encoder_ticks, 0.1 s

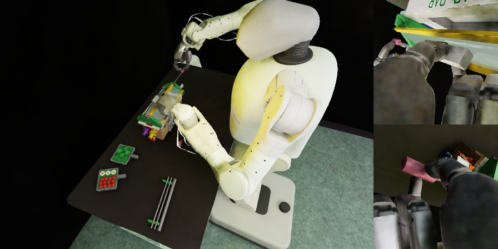R joints 102 -53 -16 85 -76 35 -15, 510 -248 191, -23 18 -96, -96 11 25, 13, tips -29 -86 195, -26 -104 195, -15 -76 100, 4 -80 92, 22 -87 79. L joints 22 -30 59 108 -128 13 -15, 482 27 184, 28 -65 -70, 95 7 31, 12, tips -29 94 190, -30 113 190, -12 79 98, 5 80 91, 24 86 80. Camera 148 690 863, 22 -61 -76, -94 -34 0
3206,1441,1870,3015,1188,2443,1878,13,-29,-86,195,-26,-104,195,-15,-76,100,4,-80,92,22,-87,79,2300,1706,2715,3274,594,2196,1878,12,-29,94,190,-30,113,190,-12,79,98,5,80,91,24,86,80

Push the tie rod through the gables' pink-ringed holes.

3204,1450,1873,3019,1200,2441,1863,0,-29,-86,195,-26,-104,196,-15,-76,100,4,-80,92,22,-87,79,2300,1706,2715,3274,595,2196,1878,0,-30,93,190,-30,113,190,-12,79,98,5,80,91,24,86,80
